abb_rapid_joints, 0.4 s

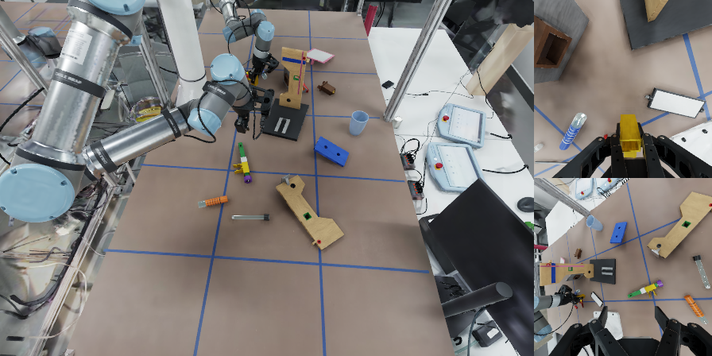R joints 62 -110 137 -58 140 72, 315 -417 344, 10 44 -89, -20 -87 -45, 88. L joints -24 -118 -108 -77 -116 -39, 272 185 70, -22 13 -97, -50 -86 0, 33. Camera 414 -1141 1008, -3 58 -82, 100 6 0
T_ROB_R: MoveAbsJ [61.7,-110.3,137.0,-57.8,140.2,72.4], vmax, fine, tool0;
T_ROB_R: g_MoveTo 87.6;
T_ROB_L: MoveAbsJ [-23.5,-117.5,-108.2,-76.5,-115.8,-38.7], vmax, fine, tool0;
T_ROB_L: g_MoveTo 33.2;

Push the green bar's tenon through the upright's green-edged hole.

T_ROB_L: MoveAbsJ [-23.1,-117.6,-107.7,-76.9,-115.4,-38.2], vmax, fine, tool0;
T_ROB_L: g_MoveTo 0.2;
